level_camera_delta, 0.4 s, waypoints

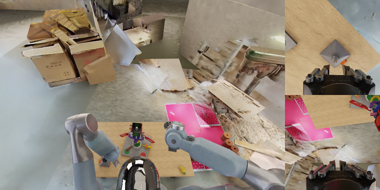R 198 777 482, 14 70 70, -98 2 18, 12. L -265 1207 400, -31 93 19, -73 -11 -67, 33. Camera 1676, 2 74 68, 100 -2 0

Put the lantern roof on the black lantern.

R500500500500500500501 L482556512500500500500
